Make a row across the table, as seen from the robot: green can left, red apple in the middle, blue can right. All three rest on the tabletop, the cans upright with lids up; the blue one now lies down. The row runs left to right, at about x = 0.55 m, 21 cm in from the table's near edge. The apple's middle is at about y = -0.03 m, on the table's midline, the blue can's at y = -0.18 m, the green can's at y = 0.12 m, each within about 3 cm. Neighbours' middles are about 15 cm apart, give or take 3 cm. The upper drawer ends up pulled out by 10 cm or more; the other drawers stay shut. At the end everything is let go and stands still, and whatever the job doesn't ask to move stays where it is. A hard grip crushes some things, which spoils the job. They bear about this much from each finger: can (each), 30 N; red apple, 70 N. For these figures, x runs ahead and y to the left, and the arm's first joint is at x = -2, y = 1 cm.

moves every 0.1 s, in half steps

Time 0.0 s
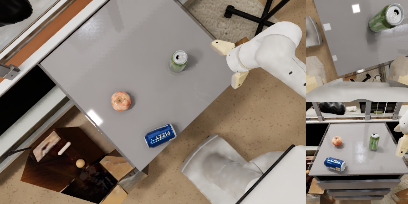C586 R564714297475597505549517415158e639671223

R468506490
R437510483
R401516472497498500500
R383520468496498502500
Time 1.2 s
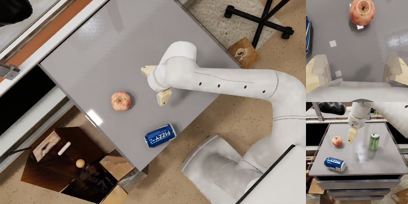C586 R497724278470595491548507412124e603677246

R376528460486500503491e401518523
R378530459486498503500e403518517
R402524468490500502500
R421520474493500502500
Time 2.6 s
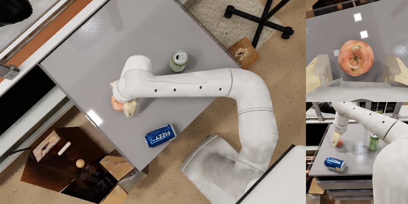C586 R469741268467593482548500412119e581684252

R494534495
R497516497499502501490
R501506499499500501490
R503500500500500500481
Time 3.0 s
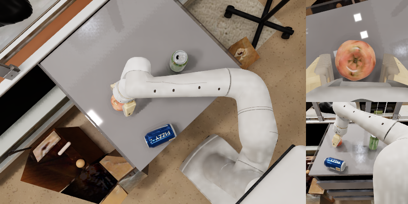C586 R468745268466592482547500412107e581684252

R500500497500500500481
R500500497500500500481
R500500497500500500481
R500500500500500500481
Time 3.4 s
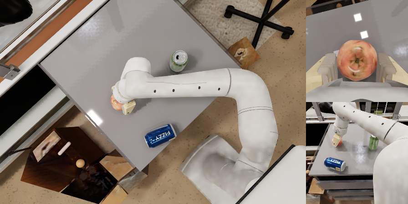C586 R468745267466592482547500412088e581684252

R500500500500500500481
R500500500500500500490
R500500500500500500490
R509488502500500500490
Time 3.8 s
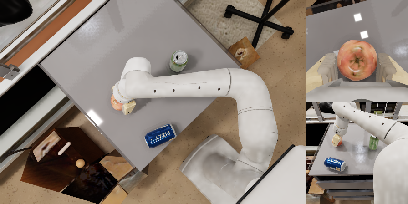C586 R468745267467593482547500412088e581684252

R517478508
R526468513500502500490
R533464517500506500490
R520476510
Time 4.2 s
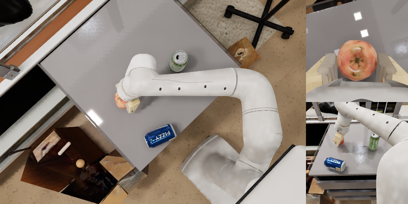C586 R473741269467593482546499411088e584683252

R506488505
R501494501
R501494501
R500494500
R500494500
hold
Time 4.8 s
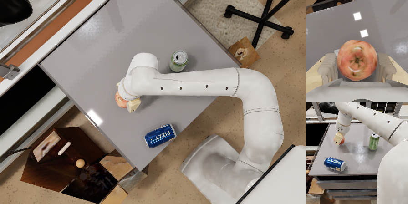C586 R473739270467593483546500411088e585682251

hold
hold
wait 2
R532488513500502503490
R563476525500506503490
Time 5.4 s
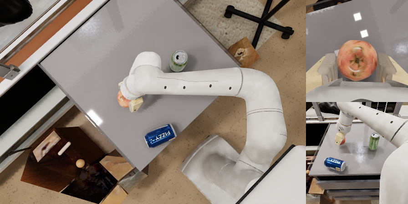C586 R478738271466592483544500410088e589681251

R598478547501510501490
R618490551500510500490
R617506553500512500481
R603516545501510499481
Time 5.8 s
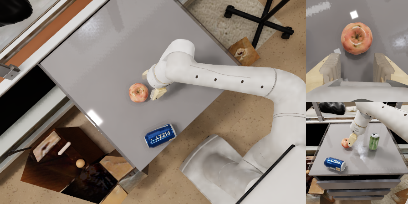C586 R500736282464592486537500407069e606678247

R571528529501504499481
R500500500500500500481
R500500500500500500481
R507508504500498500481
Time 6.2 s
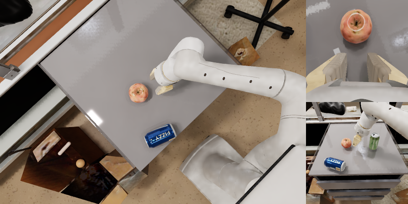C586 R505737284464592486536501407040e611677245

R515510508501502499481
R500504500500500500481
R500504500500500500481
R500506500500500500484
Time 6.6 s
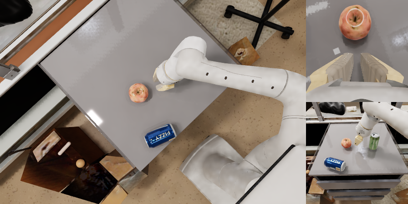C586 R506737284464592487536501407011e612677245

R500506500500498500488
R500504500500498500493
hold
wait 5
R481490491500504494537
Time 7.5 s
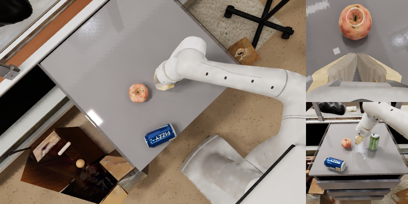C586 R506738284465593487535500406006e610677245

R462480482501508490537
R436472472505510483540
R428468469507516477540
R431474466506512481540
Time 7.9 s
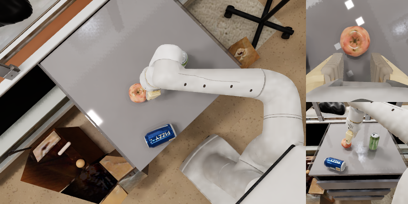C586 R494732279476597493526499403067e597678247

R445482474505506488540
R471490490503504494540
R491496498501500499528
R502498504500500500512
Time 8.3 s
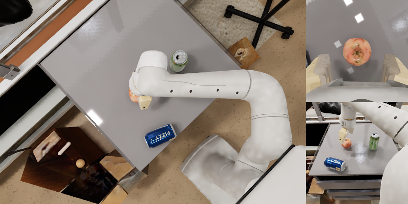C586 R489730276480598495524500403116e589679248

hold
hold
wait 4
R496524499
R493550499
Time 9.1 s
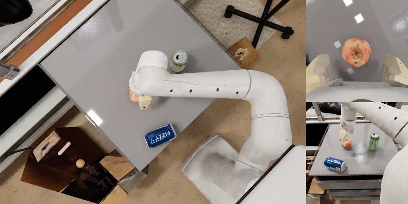C586 R488733276479598495524500403117e590679248

R493558496
R493554496
R494542497500502500500
R496532499
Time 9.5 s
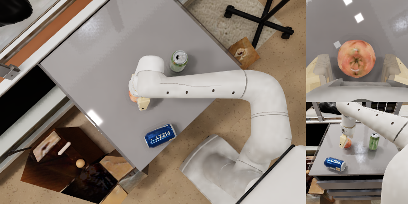C586 R487743276480598495523500403117e590679249

R497516497500500500490
R499506499500500500490
R499500499500500500481
R499500499500500500481
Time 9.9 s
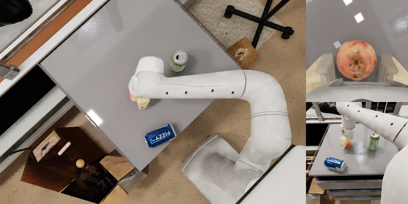C586 R487744276480598495523500403097e590680249

R499500499500500500481
R499500499500500500481
R500500500500500500481
R500500500500500500490
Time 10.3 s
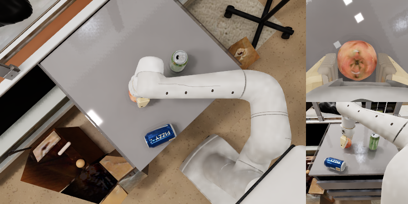C586 R487744276480598495523500403087e590680249

R500500500500500500490
R507490504500500500490
R516478506500498500490
R525468512501496501490
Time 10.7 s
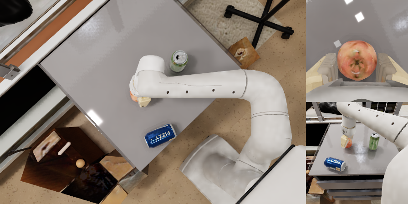C586 R489743277481598495525500403087e590679249

R532464516501496501490
R520476510
R507488504e507490490
R501494499e502492491
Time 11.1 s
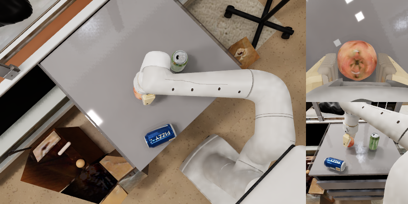C586 R492740278481598495526500403087e592678248

R500492500
R500492500
R500492500
R501494501
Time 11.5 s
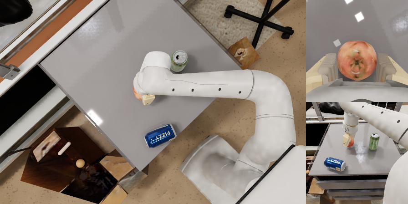C586 R492739278480598495526500403087e593678247

R500498500
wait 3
R529492510499494501490
R555486520499488501490
R574494532500490500490
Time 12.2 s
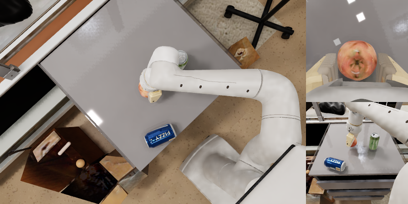C586 R499738281480598493532500405087e598677247

R575508531500490500490
R553520522500494500490
R532526513500496500490
R511528502
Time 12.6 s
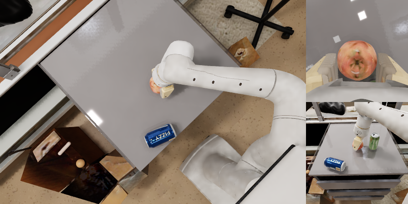C586 R509742285480598492537500407087e605676246

R506524503
R500516500500500500532
R500510500500500500532
R500506500499500499521
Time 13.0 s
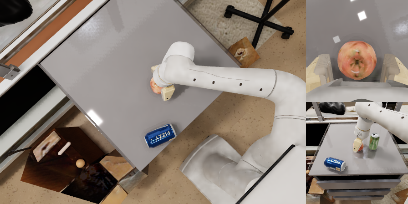C586 R509744285480598492537500407115e605676246

R501504501
R501506501
R501508501
R501506501
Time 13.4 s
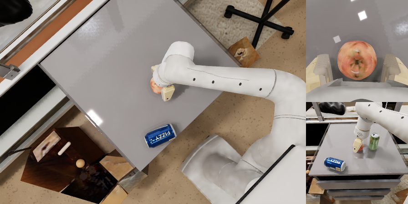C586 R509744285480598492537500407117e605677246

hold
hold
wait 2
R500472506
R502444513
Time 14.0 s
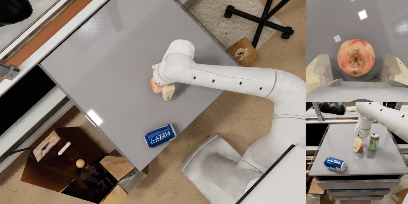C586 R509740286481598492536499407117e605677246

R506420532500504506500
R511410550499508510500
R528416567498512514490
R544430573496512516490
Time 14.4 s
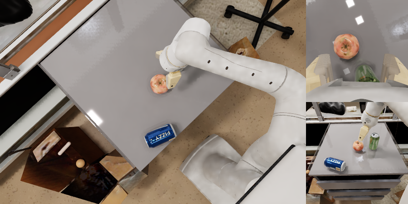C586 R514723297473596491531500405111e606677247

R571446570495514514487
R582462561495514514491
R577476543498510509495
R565488527499506504500e532488480
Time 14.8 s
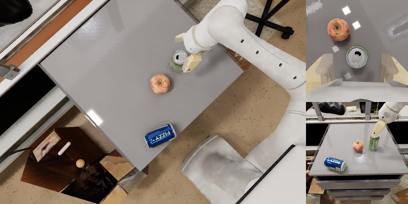C586 R529716307465593491524500403100e613677246

R533494508e515490484
R510492504
R497496497
R499496499
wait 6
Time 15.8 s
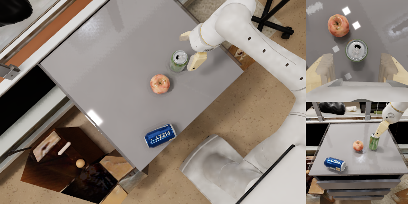C586 R532716308464593491524500403100e615676245

hold
R491524498
R483550495
R486558495
R488552495500500500500
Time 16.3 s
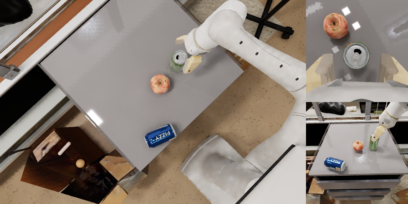C586 R528725308463593491524500403100e615676244

R490542496
R494532497
R499516499500500500493
R501508499500500500493
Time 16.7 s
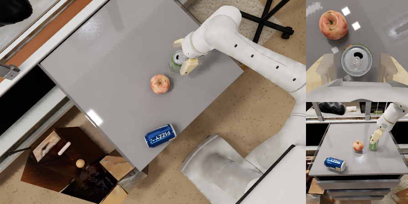C586 R527730307463592491524500403096e616676244

R501504501500500500486
R501502501500500500486
R501502501500500500486
R501502501500500500486
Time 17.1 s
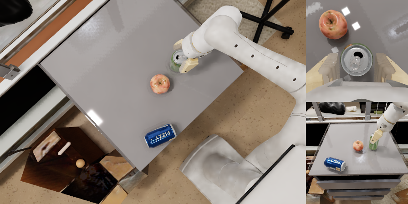C586 R527730307463592491524500403076e616676244

R500502500500500500486
R500502500500500500486
R500502500500500500486
R500500500500500500493
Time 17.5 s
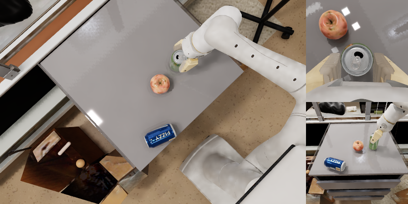C586 R527730307463592491524500403071e616676244

R500500500500500500493
R492490500500500500493
R482480502
R471474506
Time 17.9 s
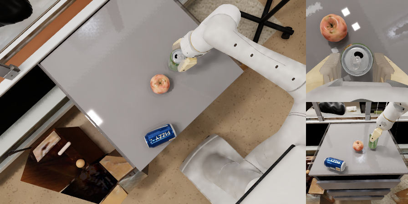C586 R525727307463592491524501403071e614676245

R465476506
R478488504
R493498502
hold
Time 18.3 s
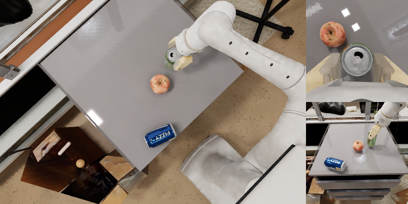C586 R521724308463592491524501403071e610677247

hold
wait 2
R469486504499496499490
R438472508500494497490
R395478496499494499490
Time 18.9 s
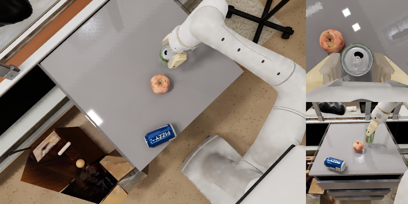C586 R513720309464593490526500403071e602679250

R376482487499494499490
R379496457500492500490
R388506433500492500490
R416508402500492500490
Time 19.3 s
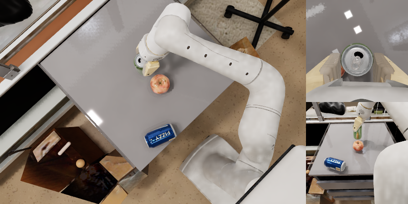C586 R489720299465593488530499405071e586682252

R432510381501492501490e500468462
R462504370500492503490e526462456
R477504368500492503490
R493506383501494501490
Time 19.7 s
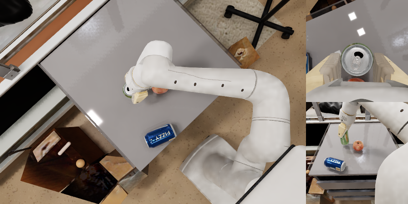C586 R481724273465593487534499406071e589676245

R500508394501494501490
R504512425
R505516450499494501490
R503520479
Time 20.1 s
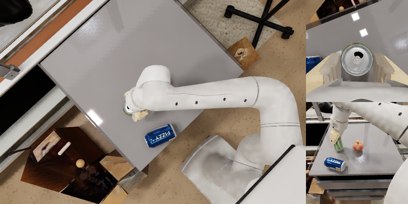C586 R481727260466593486536499407071e594674242

R503520494
R503512500501500501530
R501504499501500501530
R501498499500500500520
